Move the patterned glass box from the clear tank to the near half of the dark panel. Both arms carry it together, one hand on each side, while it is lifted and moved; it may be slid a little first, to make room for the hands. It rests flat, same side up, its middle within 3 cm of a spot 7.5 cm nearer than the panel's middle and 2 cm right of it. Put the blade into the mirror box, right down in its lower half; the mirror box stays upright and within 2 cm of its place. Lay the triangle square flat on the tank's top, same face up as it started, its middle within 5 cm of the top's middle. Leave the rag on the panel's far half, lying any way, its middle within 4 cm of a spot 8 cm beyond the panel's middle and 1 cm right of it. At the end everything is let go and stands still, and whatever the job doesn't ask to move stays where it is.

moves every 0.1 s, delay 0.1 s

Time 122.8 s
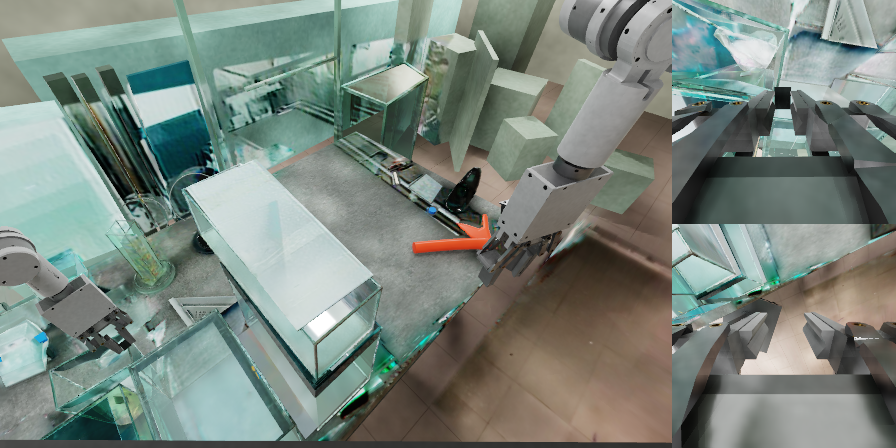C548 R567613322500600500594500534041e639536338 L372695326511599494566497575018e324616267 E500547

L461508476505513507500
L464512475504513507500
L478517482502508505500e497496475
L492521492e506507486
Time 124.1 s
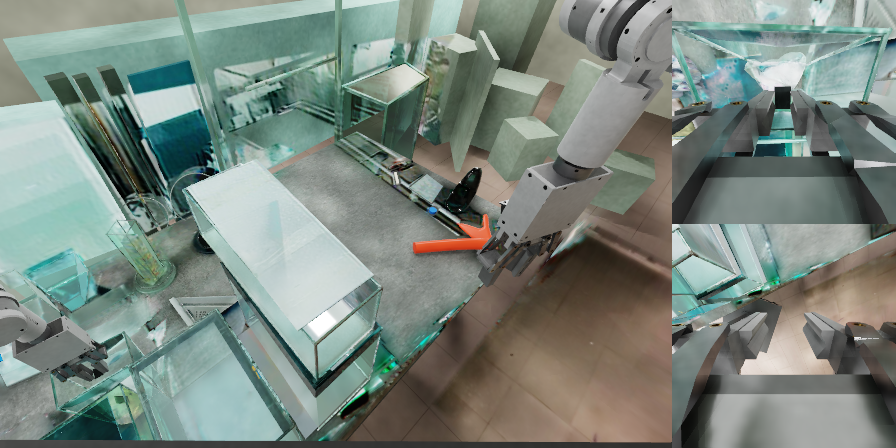C548 R567613322500600500594500534041e639536338 L355712316499600501580500561018e320613250 E500547

L501535500
L501536500
L501537500
L501537500
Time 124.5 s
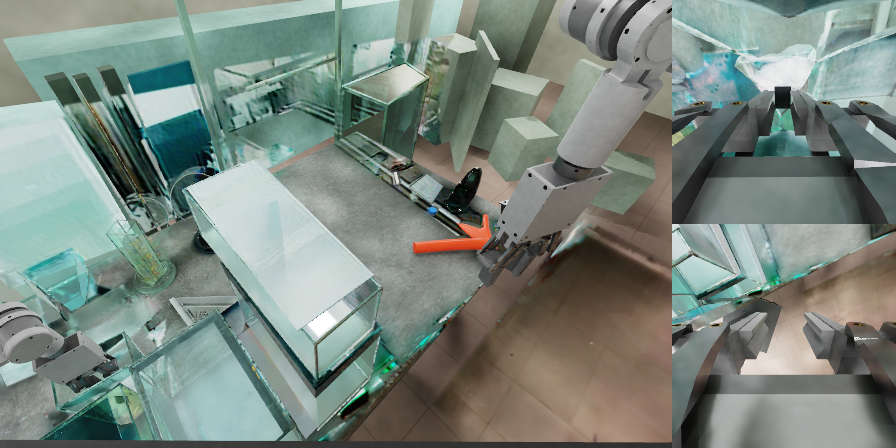C548 R567613322500600500594500534041e639536338 L354728315499600500579501561018e325618249 E500547

L501536501
L501536501
L501537501e519516503
L501537501e520516505
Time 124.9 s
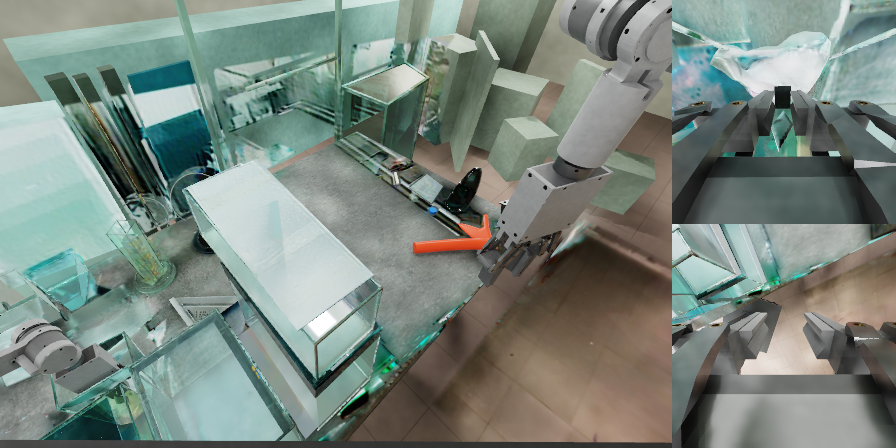C548 R567613322500600500594500534041e639536338 L354744315499600500579501561018e332624250 E500547

L502537501
L501530500
L502522501
L501511501
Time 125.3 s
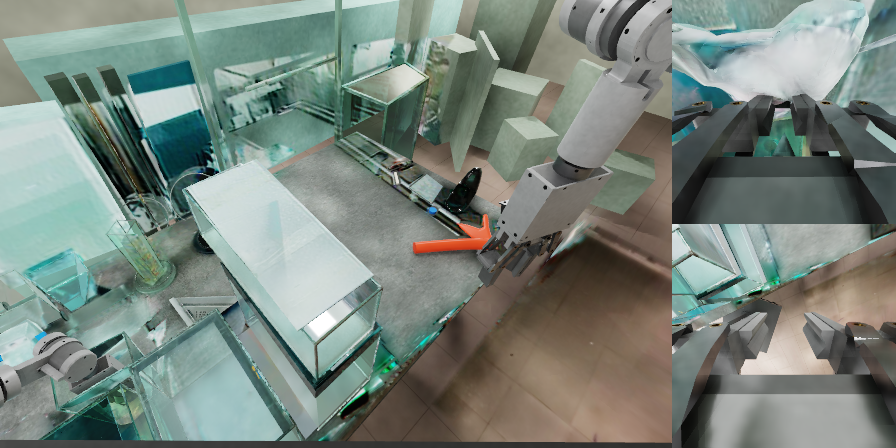C548 R567613322500600500594500534041e639536338 L354758315499600500579501561018e338629253 E500547

L501502501
hold
hold
L501499500500500500514
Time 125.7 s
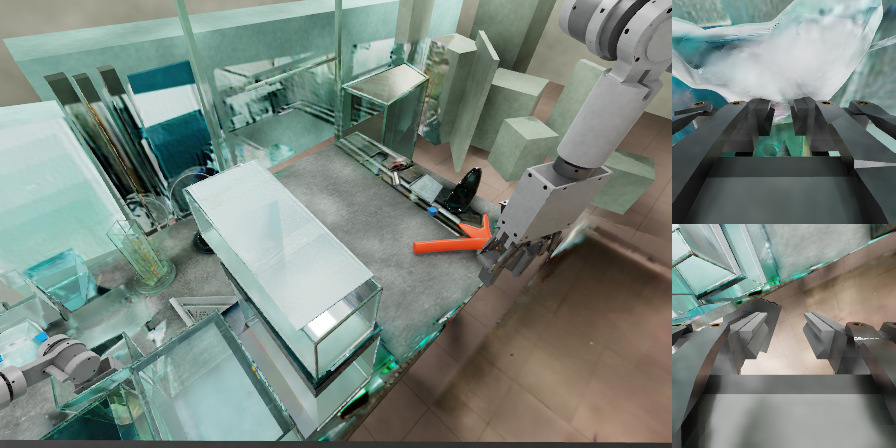C548 R567613322500600500594500534041e639536338 L354760315499600500579501562018e340630253 E500547

L500498500500500500510
L500492500500499500506
L500487500
L499473500
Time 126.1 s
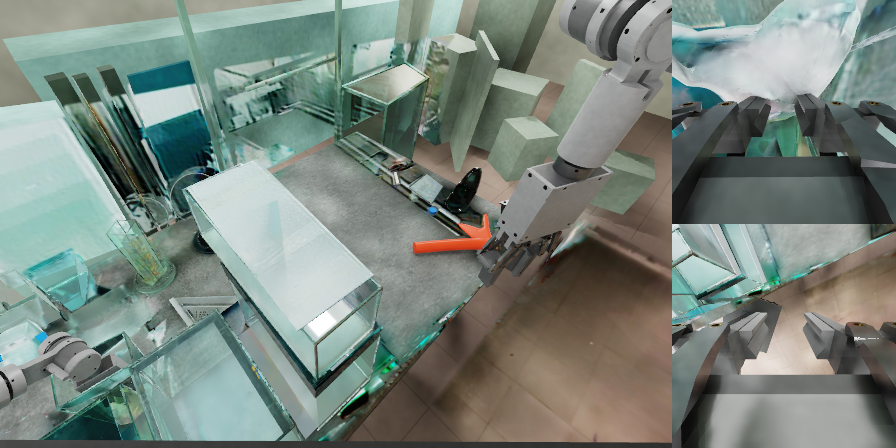C548 R567613322500600500594500534041e639536338 L356757316500600501579500561028e339629253 E500547

L500460500
L499453499
L498450499
L498448499
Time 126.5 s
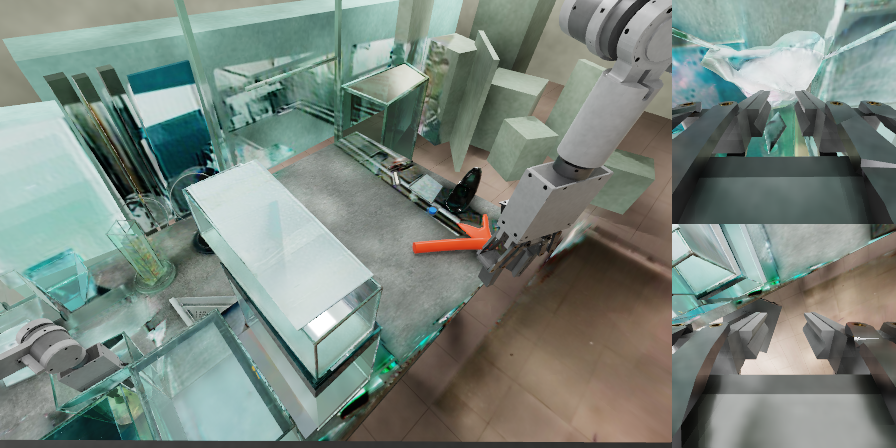C548 R567613322500600500594500534041e639536338 L356740316499600501579500561028e332624250 E500547

L499448499
L499449499
L499448499
L499448499
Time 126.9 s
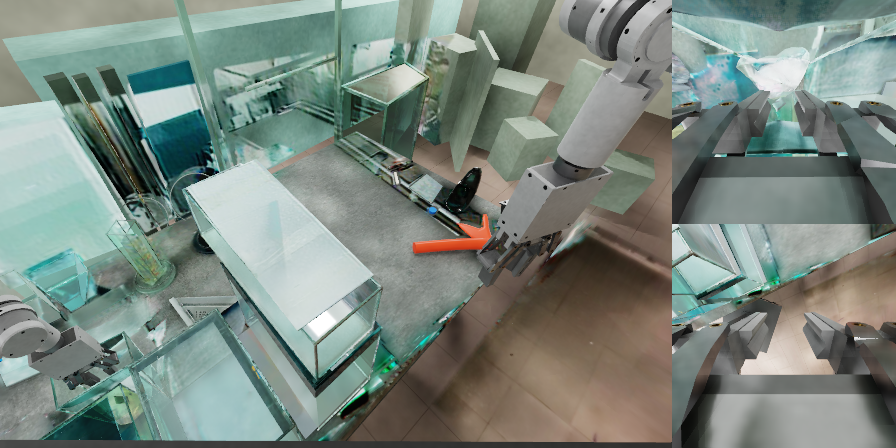C548 R567613322500600500594500534041e639536338 L356717316499600501579500561028e324617248 E500547

L499448499e490489503
L485458490500499500500e487485489
L472467481500497500500
L460483472499496500500
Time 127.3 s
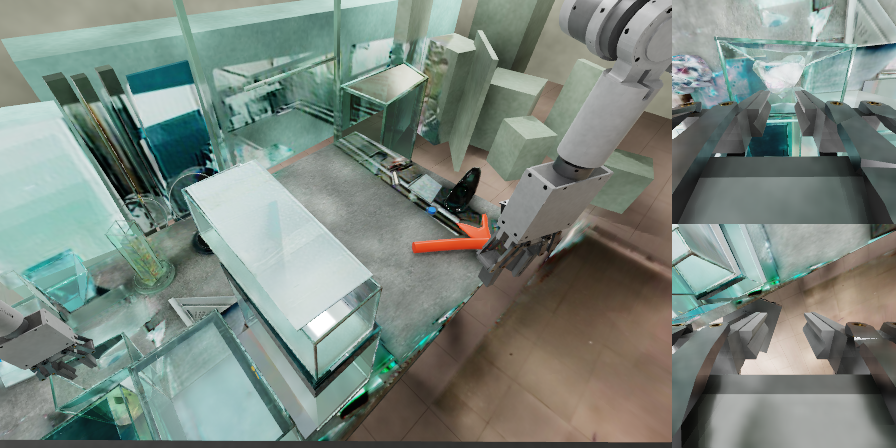C548 R567613321500600500594500534041e639536338 L352697313499600501578500562028e318609245 E500547

L453497467499495500500
L450501464499494500500
L450501463500494500500
L451500464500494501500e503478457
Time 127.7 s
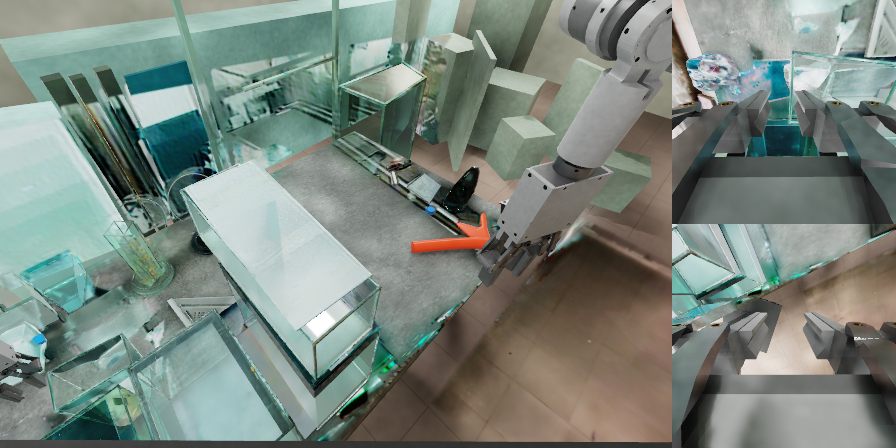C548 R567613322500600500594500534041e639536338 L331694300499600501574500567028e313597228 E500547

L451500463499494501500e505480463
L452500465500494500500
L452500464500494500500
L451500465499494500500
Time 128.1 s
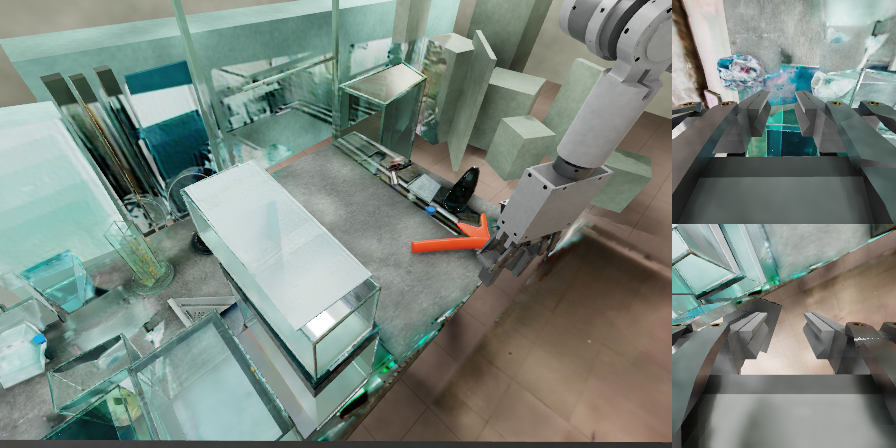C548 R567613322500600500594500534041e639536338 L310695285499600501569500573028e314588213 E500547

L452500466499494500500
L452500466500494500500e506492484
L452500465500494500500e506495487
L462518472500494500500
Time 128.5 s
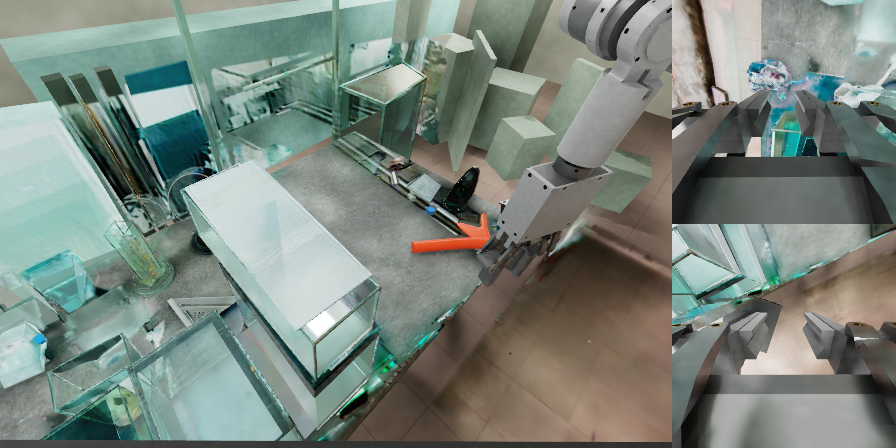C548 R567613322500600500594500534041e639536338 L289695271499600500563501578028e316583205 E500547

L470534480500496500500
L486544490
L498548499
L501537502
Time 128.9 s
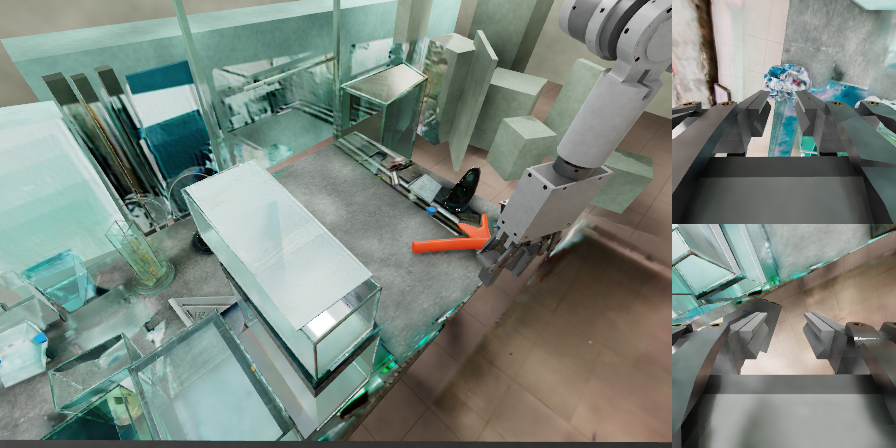C548 R567613322500600500594500534041e639536338 L278709263499600500559501581028e317589207 E500547

L501524503
L501512501
L501503501
hold
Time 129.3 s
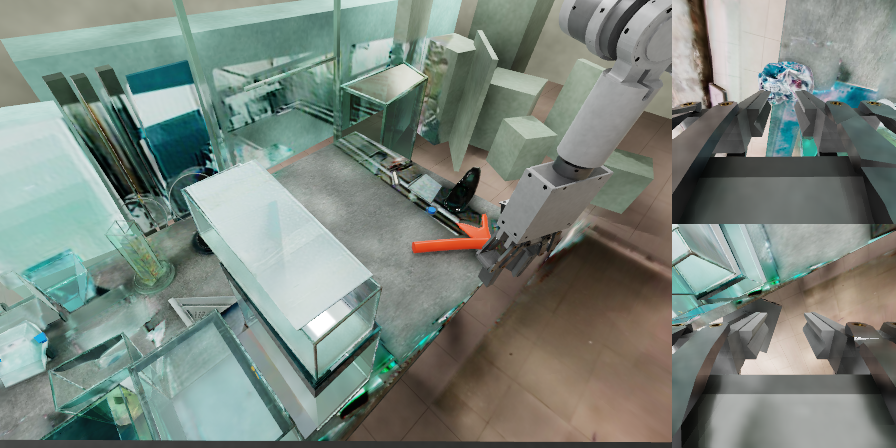C548 R567613322500600500594500534041e639536338 L278718263500600500558500581028e319595210 E500547

hold
L499511500500499500540
L499522499500499500540
L499534499500498500535
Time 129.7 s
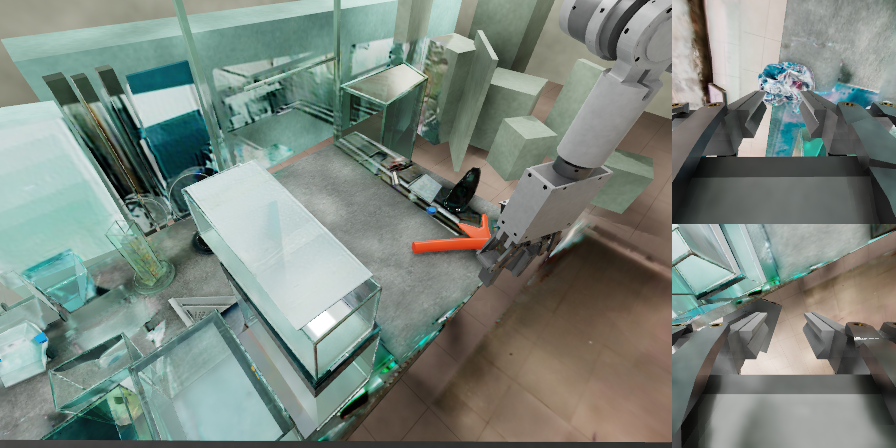C548 R567613322500600500594500534041e639536338 L278721263499600500558500582049e320598212 E500547

L499542498500497500516
L500544499500498499505
L499544500501498499500
L499542501501497500500
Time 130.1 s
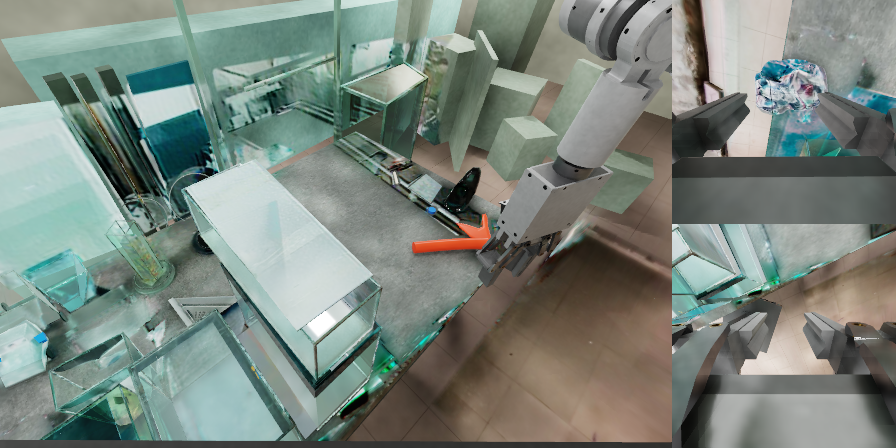C548 R567613322500600500594500534041e639536338 L276739261499600499556501583073e323608220 E500547

L500541500500497500500
L501531503
L501521504
L501516502
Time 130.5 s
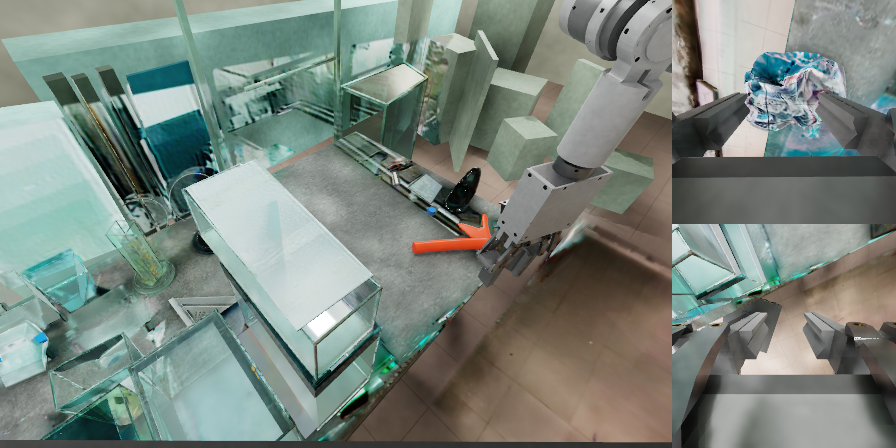C548 R567613322500600500594500534041e639536338 L277755260500600499554501584073e326617231 E500547

L501514502
L500507502
L500501502
hold
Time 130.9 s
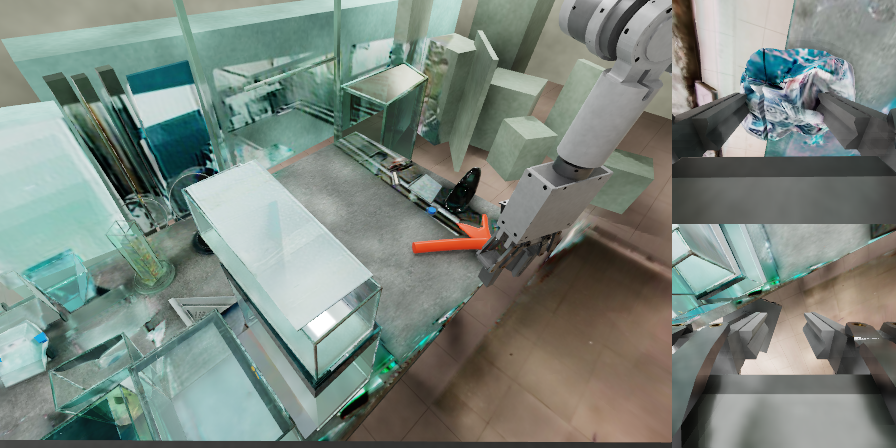C548 R567613322500600500594500534041e639536338 L276759260500600499554501584074e326619237 E500547

hold
hold
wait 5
L500499500500500500460
L500497500500500500460
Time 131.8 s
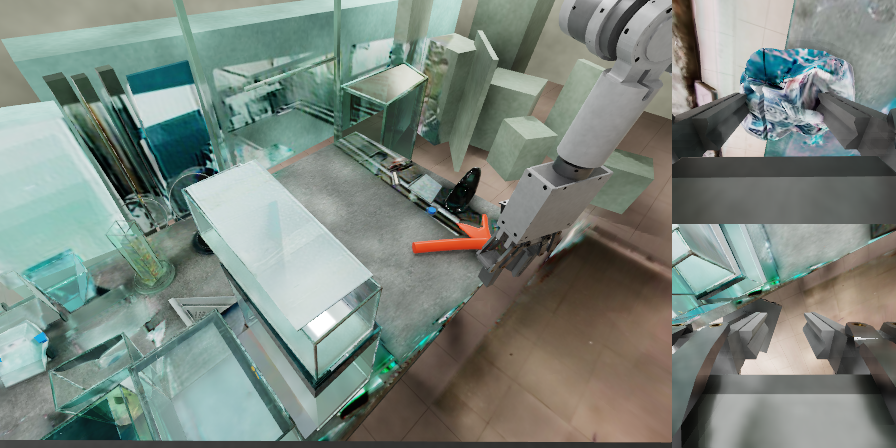C548 R567613322500600500594500534041e639536338 L276759261499600499554501584069e326619237 E500547

L500496500500500500460
L501496500500500500460
L501496499500500500465
L500496499500500500465
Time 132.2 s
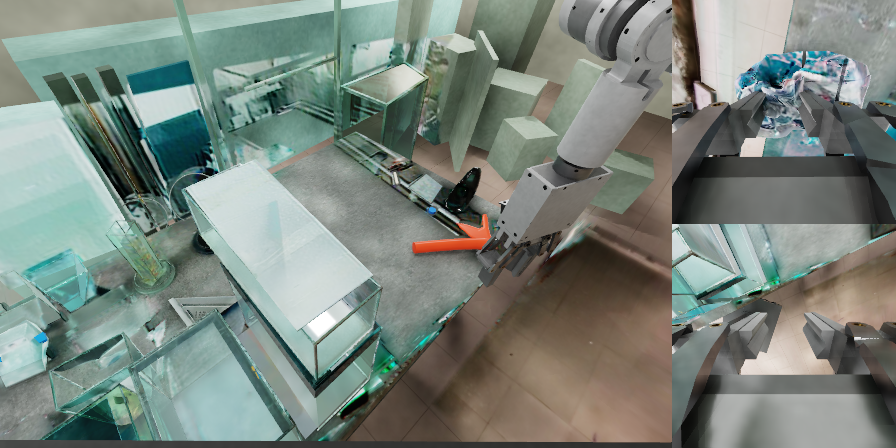C548 R567613322500600500594500534041e639536338 L276757262499600501553500585036e326618235 E500547

L500496499500500500465
L500496499
L500496499
L500496499
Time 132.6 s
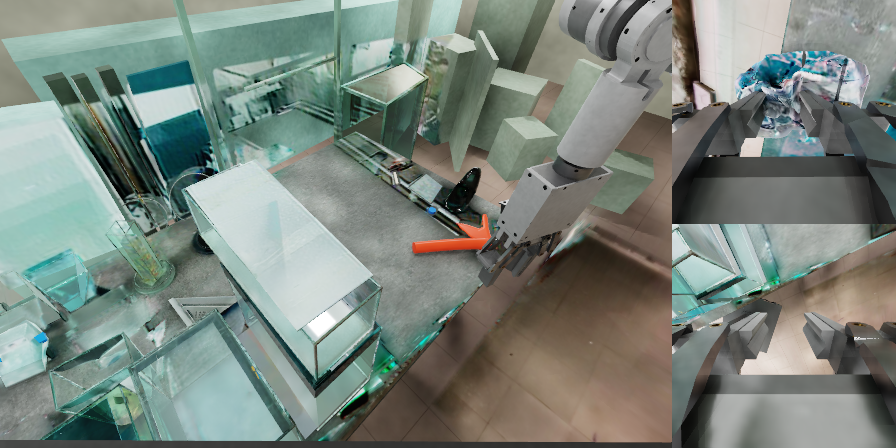C548 R567613322500600500594500534041e639536338 L276755263499600501553500585036e326617233 E500547

L500498499
hold
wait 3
L501489500
L500477500
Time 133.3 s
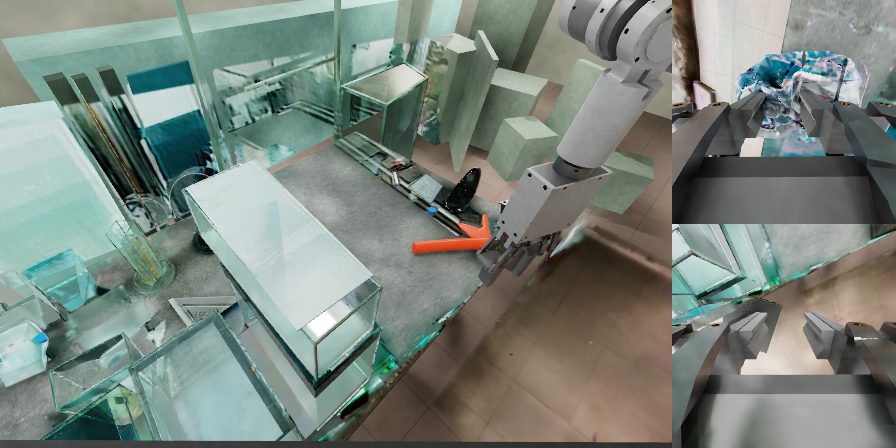C548 R567613322500600500594500534041e639536338 L277753263500600501553499585036e325616230 E500547

L500461498
L499449497
L499443496
L499440496
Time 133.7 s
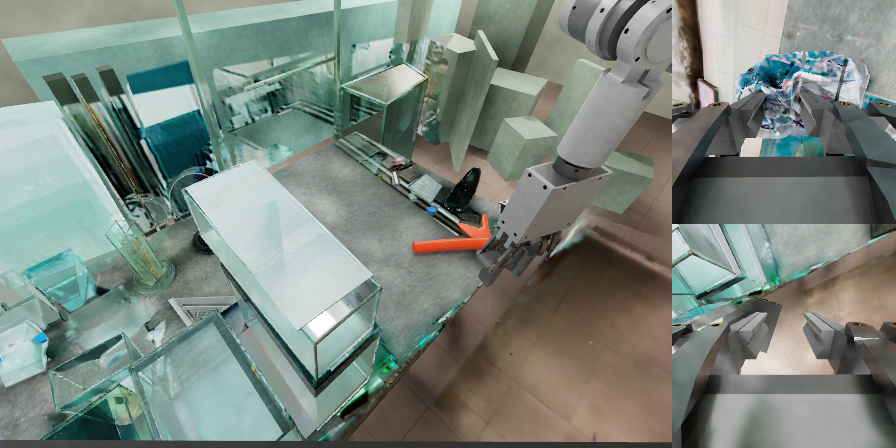C548 R567613322500600500594500534041e639536338 L278736263500600501553499585036e322606218 E500547

L498440496
L498440497
L499440496
L499439497
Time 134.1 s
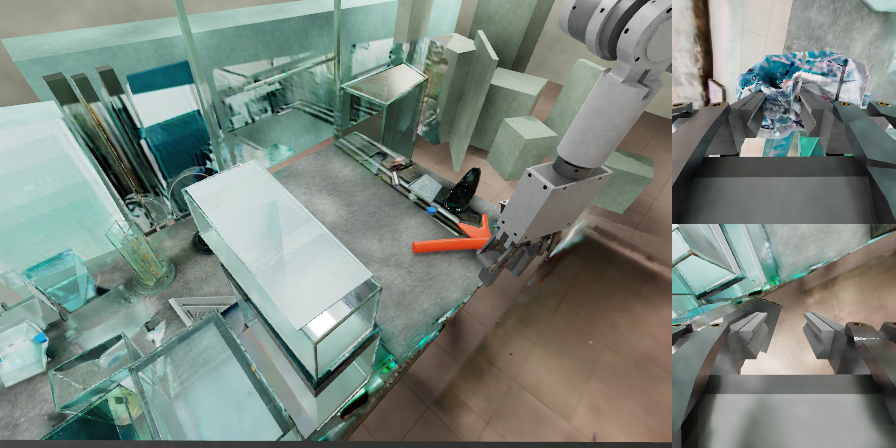C548 R567613322500600500594500534041e639536338 L278710262500600500554500584036e318590207 E500547

L499440497e496468485
L499440498e498470487
L514447500499502498490
L529454501499504497490
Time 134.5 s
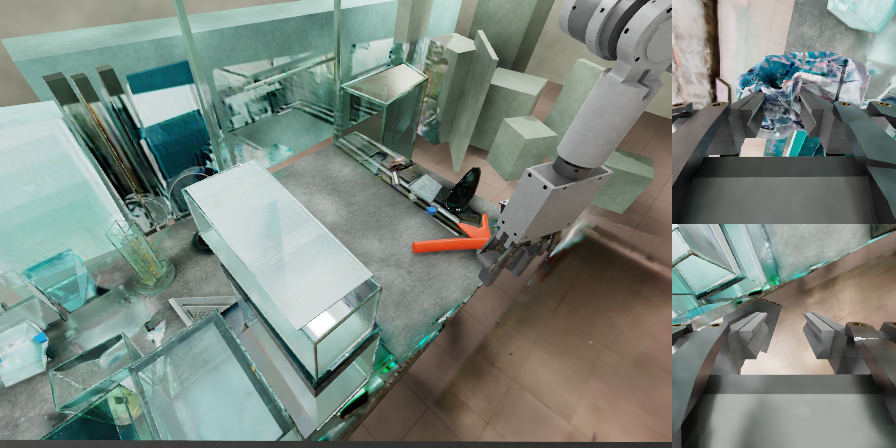C548 R567613322500600500594500534041e639536338 L278684262500600500554499584036e316576200 E500547

L545475503499505495490
L556495504498507493490
L560501504498508492490e506513497
L560502506499507492490e506517498
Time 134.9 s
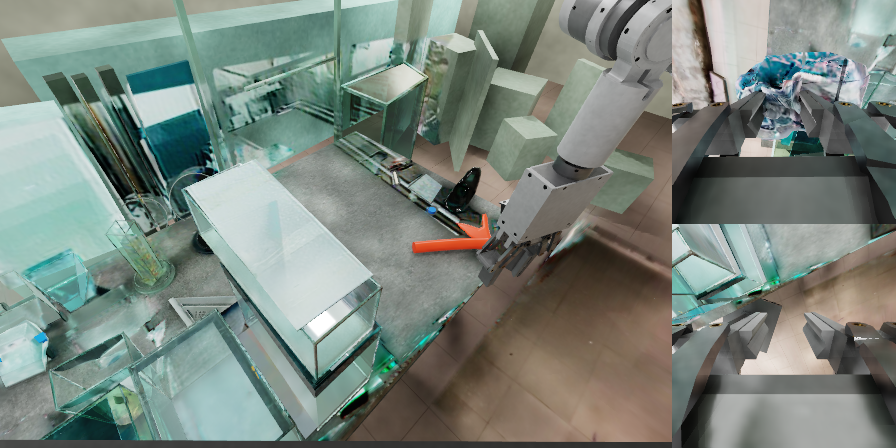C548 R567613322500600500594500534041e639536338 L298674263508600498561497579036e317570197 E500547

L561502507499507492490
L560501506499507493490
L560502506499507493490
L560502506499508492490
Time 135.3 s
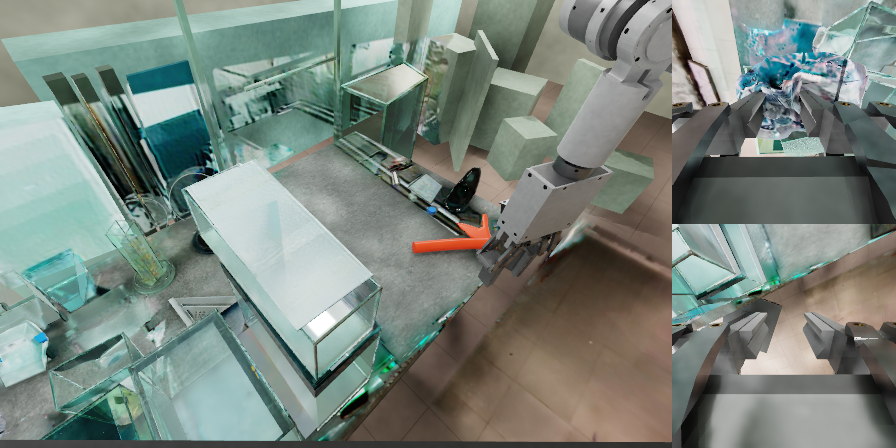C548 R567613322500600500594500534041e639536338 L325675266520598494568490573036e318575198 E500547

L553509506499507494490
L547517505500506496490e506525510
L529525504501504499490e511526505
L513530503
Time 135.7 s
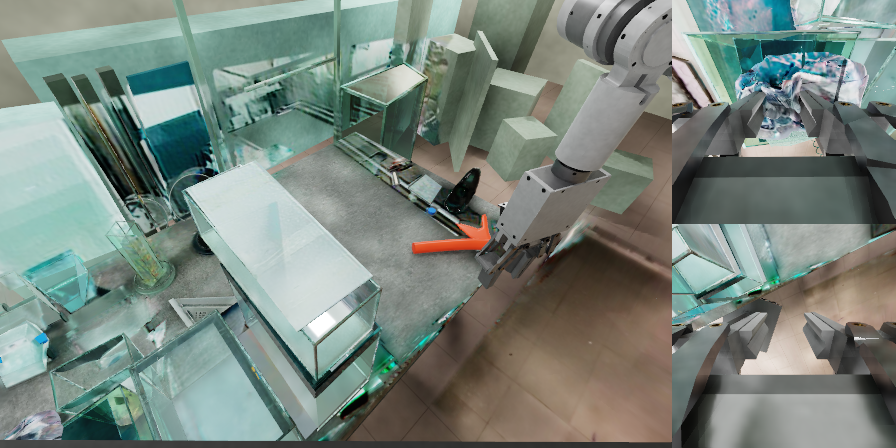C547 R570611325500600499594500534041e641534342 L349680271526596491574486566036e321582206 E500547

L504533502501500502490
R500502500 L501531501501500503490
R500502500 L500526500
L500522501501500501490
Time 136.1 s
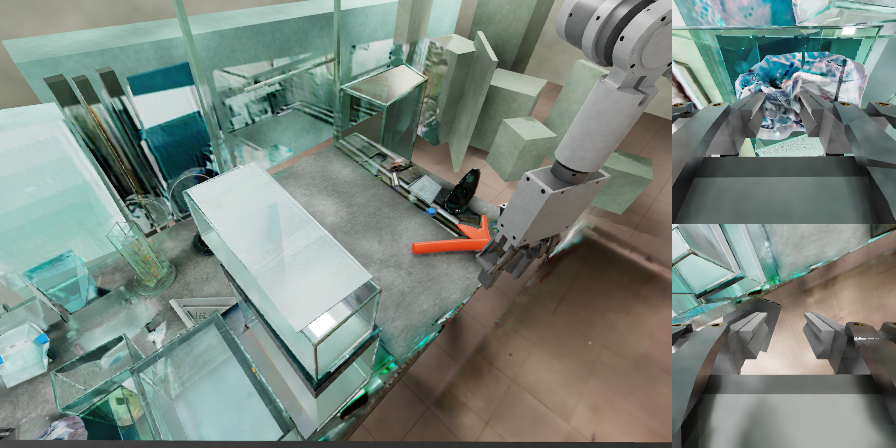C547 R570612325501600499594500534041e642534342 L351694272523597492574488566036e326591206 E500547

L500511501
L501502501
hold
hold
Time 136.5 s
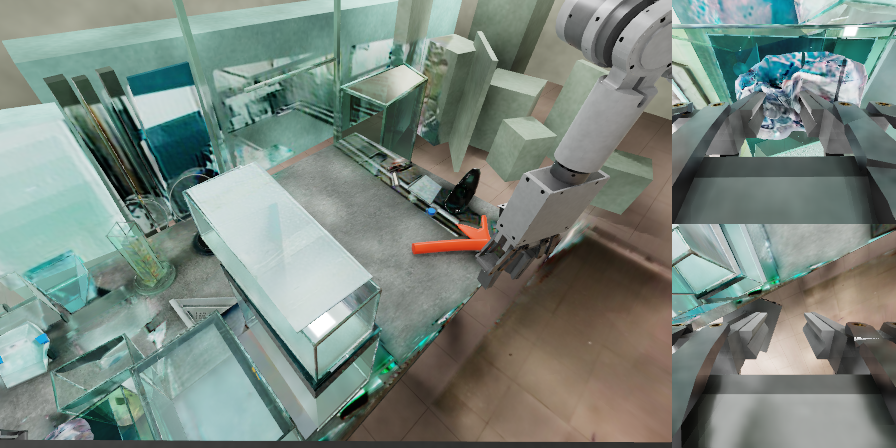C547 R570612325500600499594500534041e641534342 L351698272523597492574488566036e328594206 E500547

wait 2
L500499500500500500522
L500498500500500500522
L500498500500500500520
L500498499500500500506
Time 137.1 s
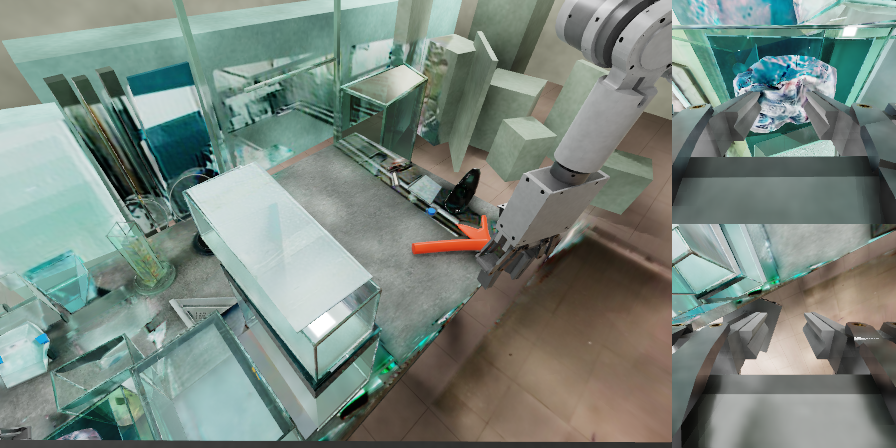C547 R570612325500600500594500534041e641534342 L351698272523597492575488566053e328594206 E500547

L499493501
L499489503
L499478512499500499500
L500468521e480491520
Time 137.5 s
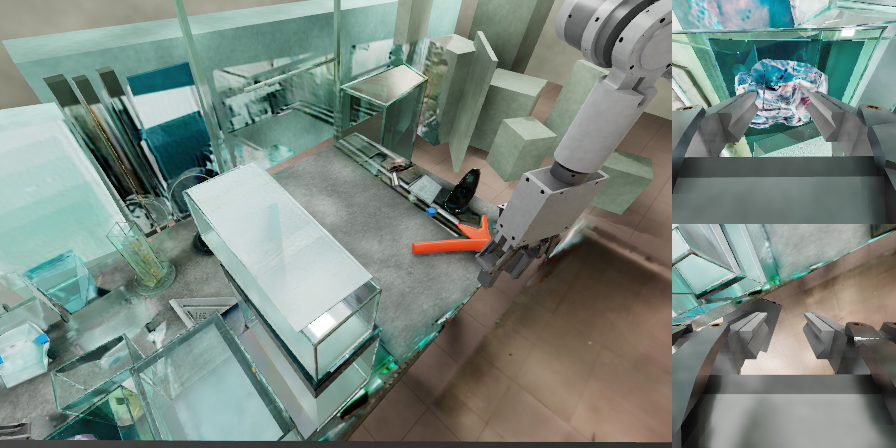C547 R570612325500600499594500534041e641534342 L351695273523597492575488565056e326594208 E500547

L506481541503500503500
L513496556505499506500
L516499562506499507500
L516499562506500508500
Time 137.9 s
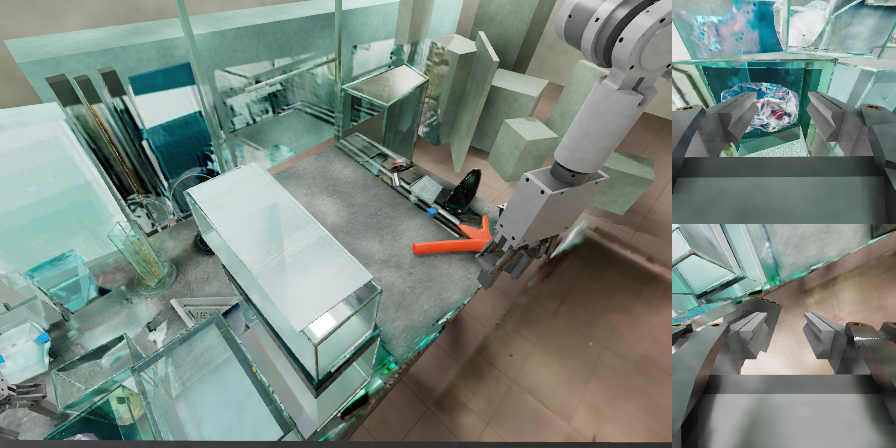C547 R570612325500600500594500534041e641534342 L355688292518598496573489567056e321598223 E500547

L517500562505500508500
L517500563506500508500
L517499563506499508500e518532560
L517499563506499508500e524530560
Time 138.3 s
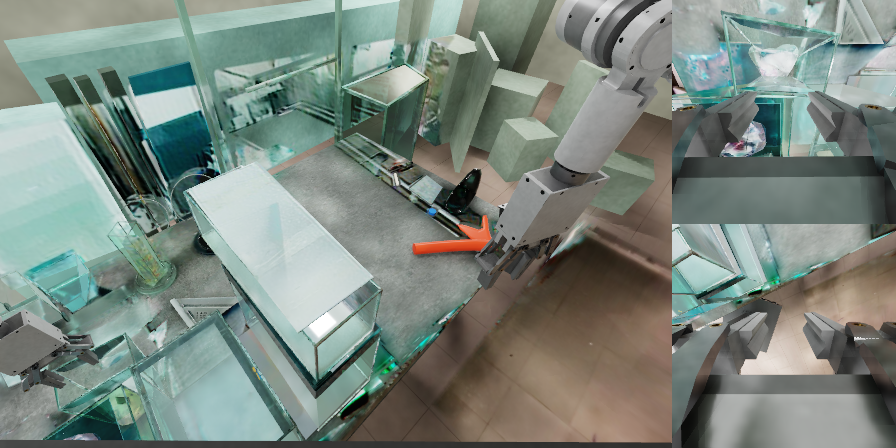C547 R570612325500600500594500534041e642534342 L362689318506600504574493567056e324611247 E500547

L518499564506499508500
L517498562506499508500
L517498562506499507500
L518499562506499507500
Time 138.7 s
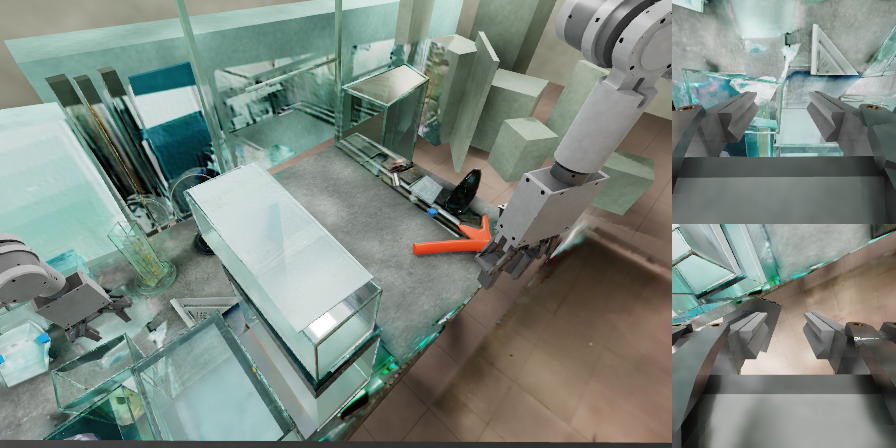C547 R570612325500600500594500534041e642534342 L368689344493599512573497568056e334620272 E500547

L518502562505499508500
L517505561505499508500
L514521552505499506500e535507531
L512536544504499505500e533508520
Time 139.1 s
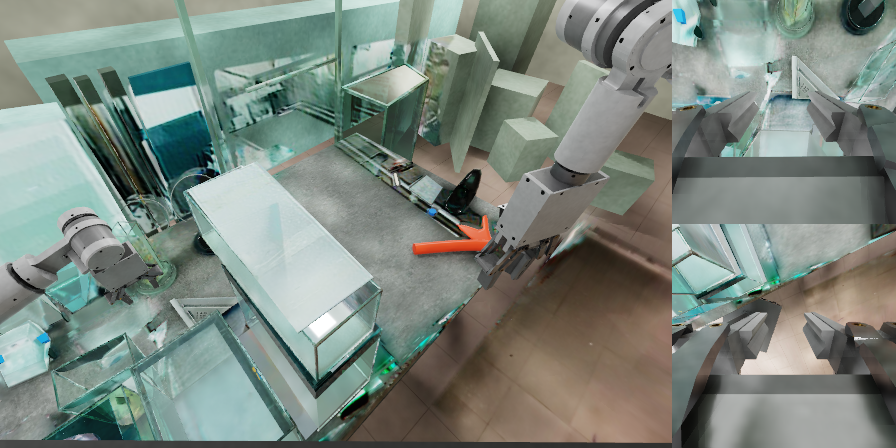C547 R570612325500600500594500534041e642534341 L375692370481596519571500570056e348624292 E500547

L507550526502499503500
L502558511
L500559506
L499561502
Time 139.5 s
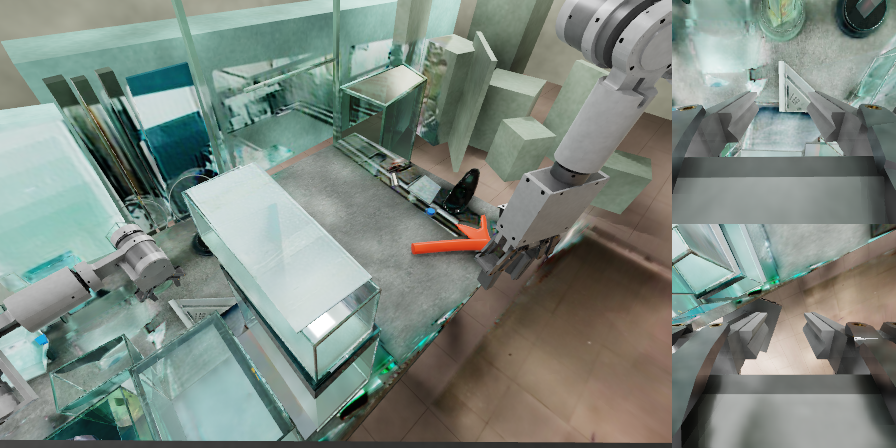C547 R570612325500600500594500534041e642534342 L377714380478595522571500571056e358627296 E500547

L498557501
L499553501
L500538501
L501525501
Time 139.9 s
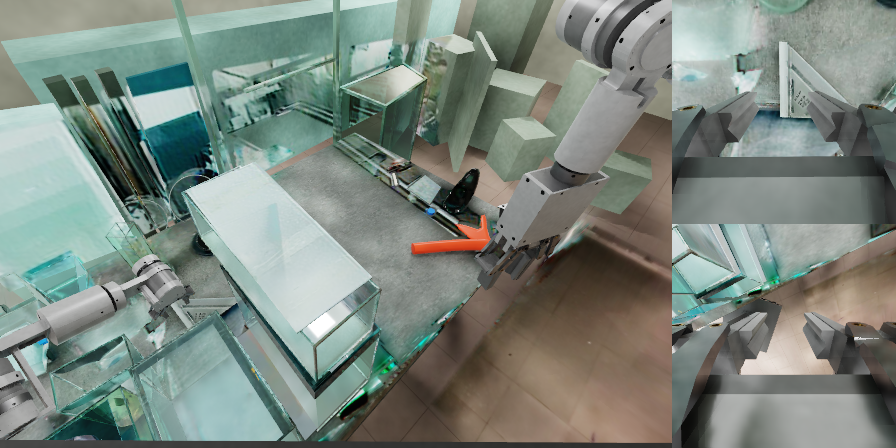C547 R570612325500600500594500534041e642534342 L375739380477595521571501571056e365630295 E500547

L500512501
L500502500
hold
hold
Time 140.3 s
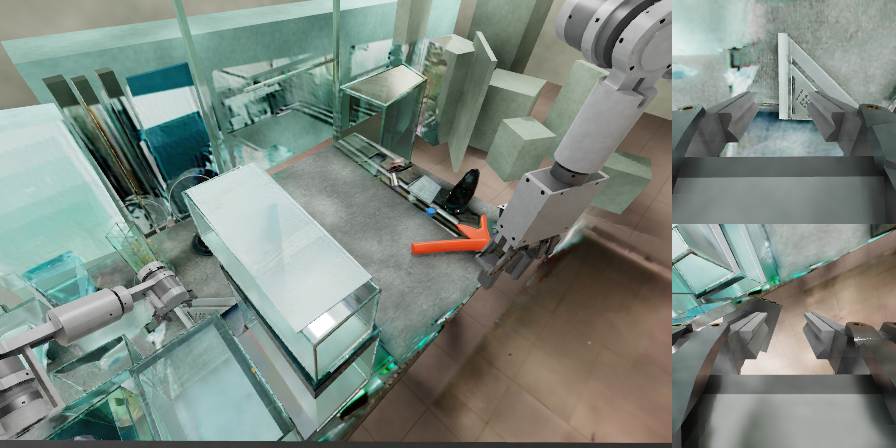C547 R570612325500600500594500534041e642534342 L376743380478595521571501571056e368631296 E500547

hold
hold
L501509500500500500480
L501518501500500500480
L501527501500500500487
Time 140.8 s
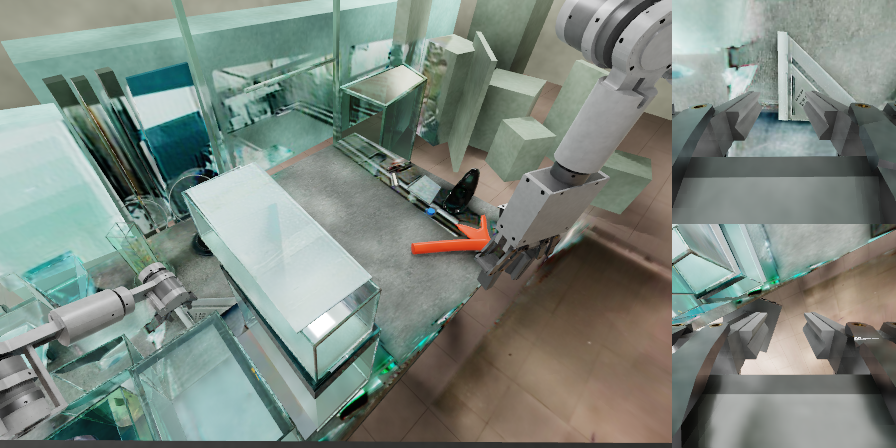C547 R570612325500600500594500534041e642534342 L376746380478595521571501571041e370631297 E500547

L501534501
L502532502
L503528502
L502519501
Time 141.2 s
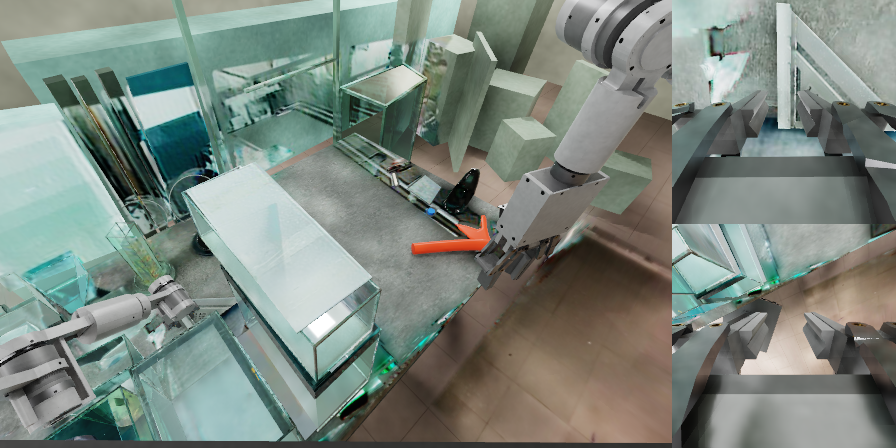C547 R570612325500600500594500534041e642534341 L375760380477595521570501571034e381631302 E500547

L503511502
L502505502
hold
hold
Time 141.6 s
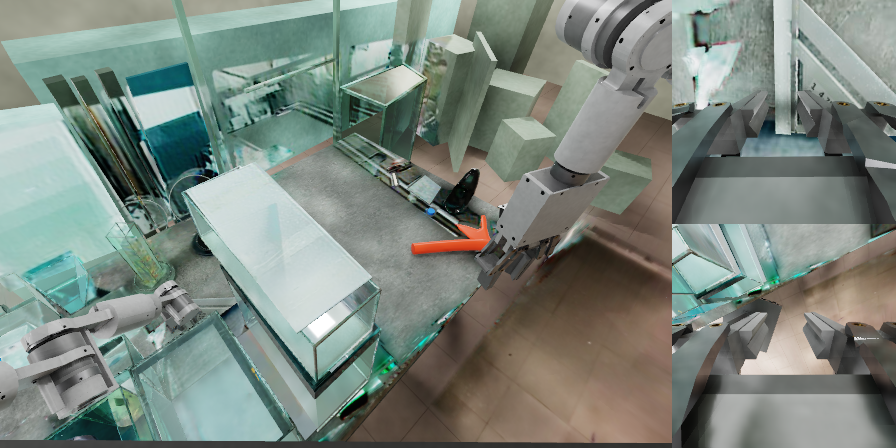C547 R570612325500600500594500534041e641534341 L375764381477595521570501571034e389629306 E500547

hold
hold
L502500499500499500466
L503499498500499500466
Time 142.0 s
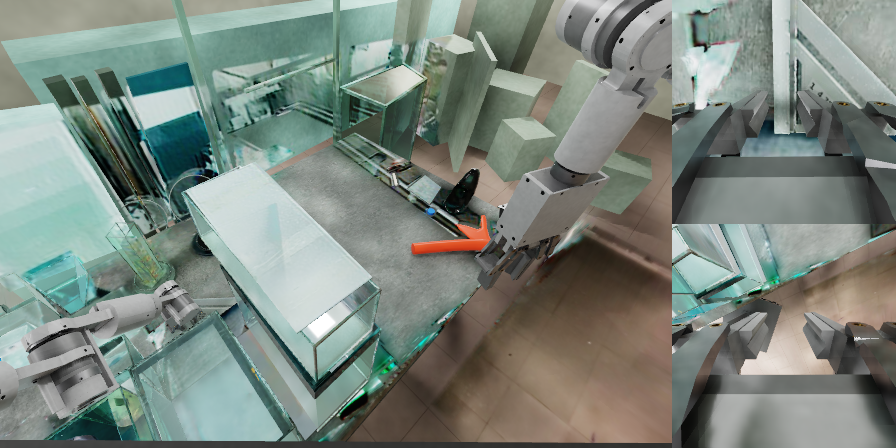C547 R570612325500600500594500534041e641534341 L376764381477595522570501571028e389629306 E500547

L503499499500500500478
L500500499500500500483
L500498500500500500483
L500497500500500500483
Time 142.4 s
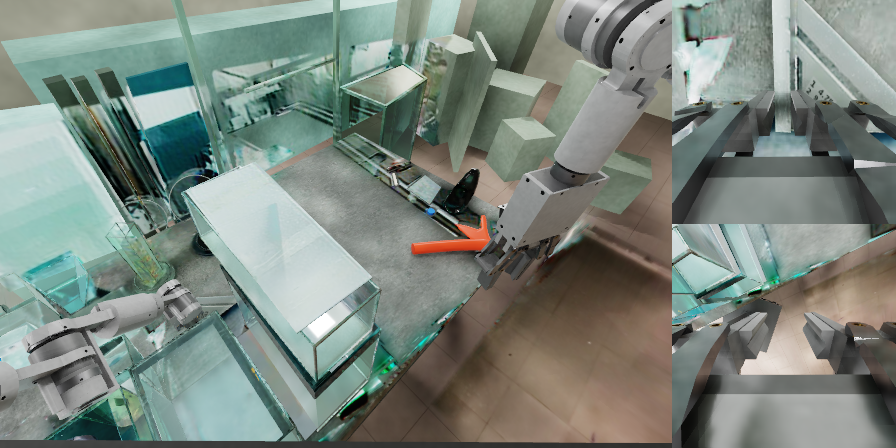C547 R570612325500600500594500534041e641534341 L378764381478595522570500571018e389629306 E500547

L499495500
L499493500
L498488500
L498484499
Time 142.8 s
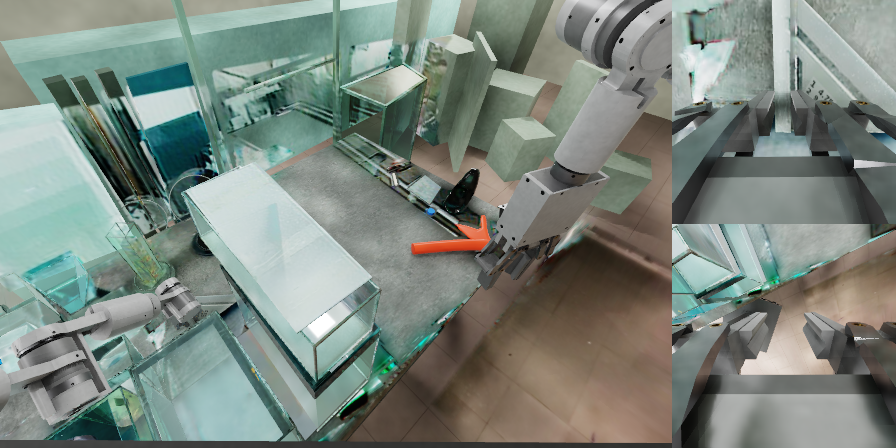C547 R570612325500600500594500534041e642534341 L379761381478595522570500571018e384630303 E500547

L493475494
L489467490
L486463487
L482462484
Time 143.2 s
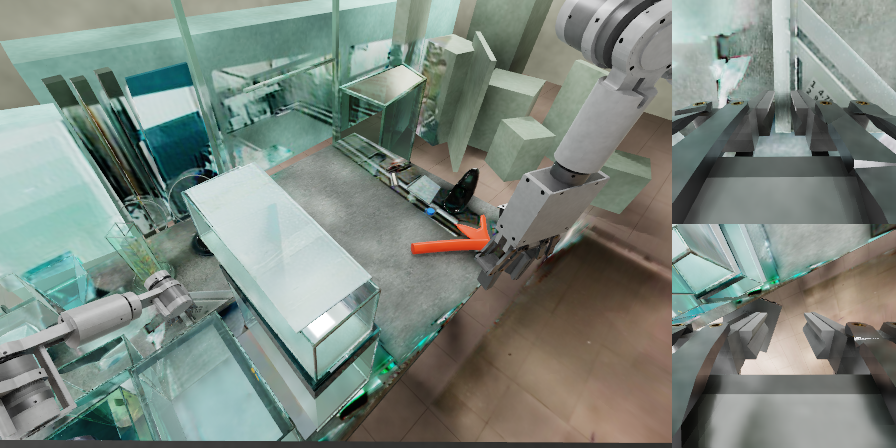C547 R570612325500600500594500534041e641534342 L376749379478595522571500571018e371631296 E500547

L482461484
L483461484
L484459484
L484458484
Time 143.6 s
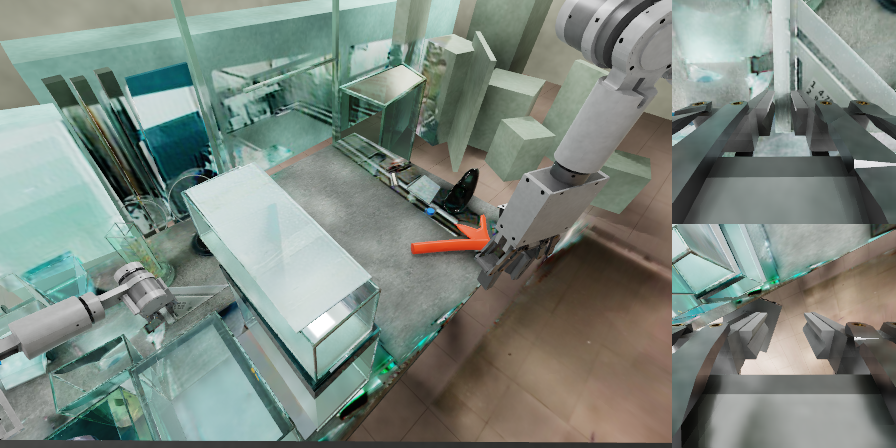C547 R570612325500600500594500534041e641534342 L369732373478595522571500571018e356629288 E500547

L487453486
L491448488
L492445490
L495442491
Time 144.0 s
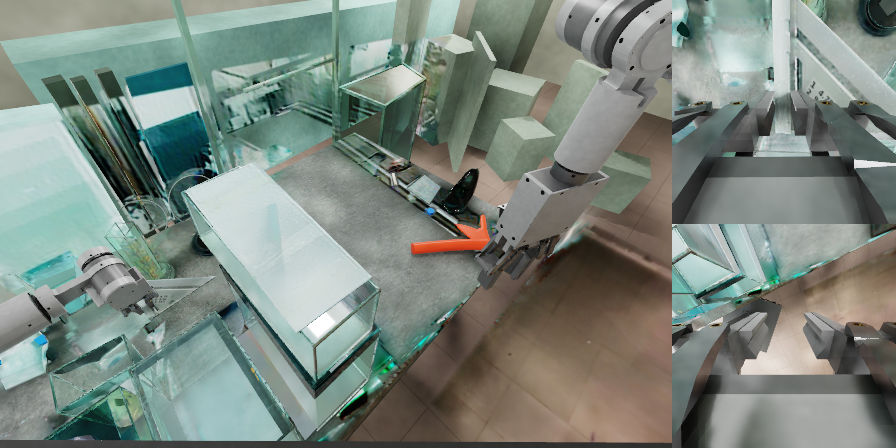C547 R570612325500600500594500534041e641534342 L365710367478595522571500571018e345625283 E500547

L504446483
L512451475
L524472464500502500490
L534491456
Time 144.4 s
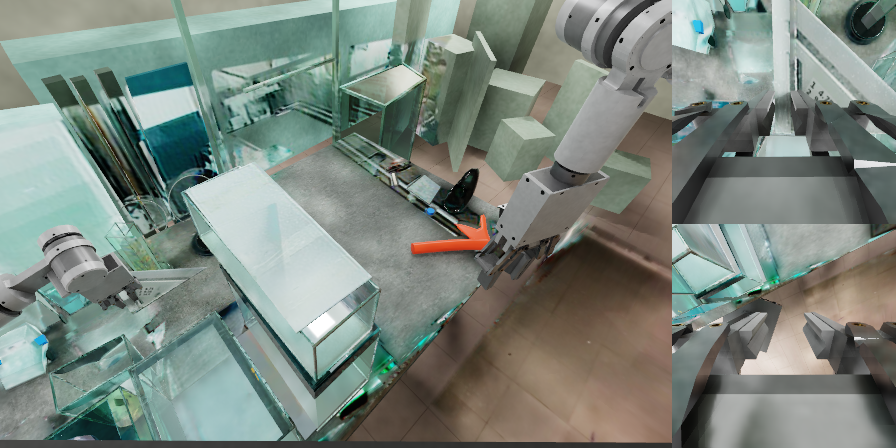C547 R570612325500600500594500534041e642534342 L368689358478595523571500571018e342624282 E500547

L538500453e523521475
L539503454500502501490e528522474
L539504453
L539503453500502500490
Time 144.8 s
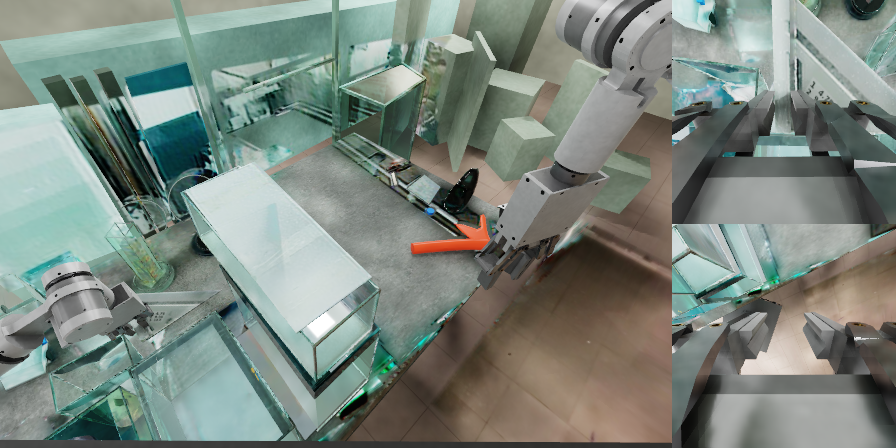C547 R570612325500600500594500534041e642534342 L384688338478595523572500569018e351631272 E500547

L539503453
L539503454500502500490
L540504452
L539504450
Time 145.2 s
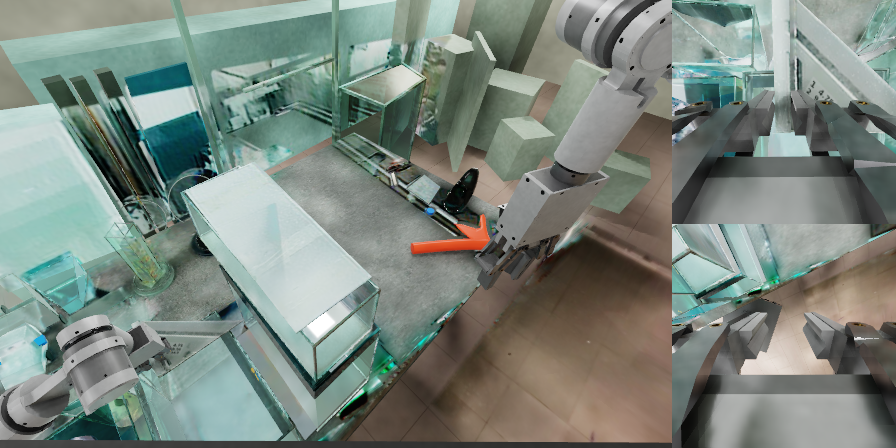C547 R570612325500600500594500534041e641534342 L401690318478595524575500566018e370639252 E500547

L531503451499500499490
L523503453
L515504453
L510503454
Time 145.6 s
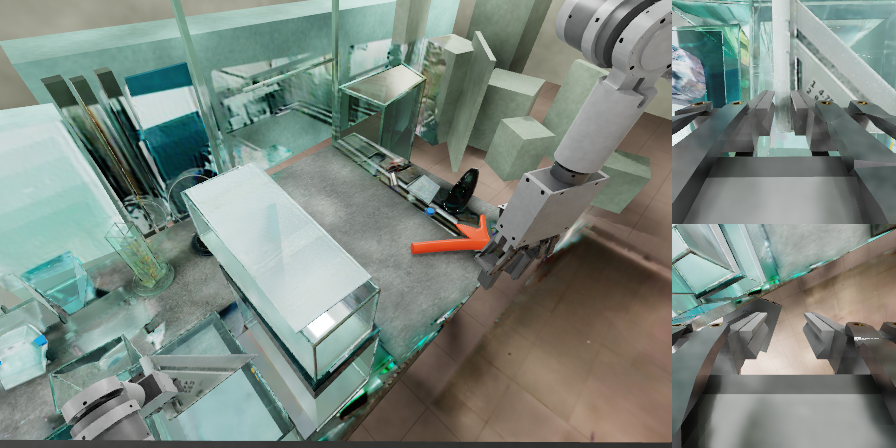C547 R570612325500600500594500534041e641534342 L413692298479595523575501566018e383637229 E500547

L508507464
L506510475e487492487
L503509488e486498501
L500507496
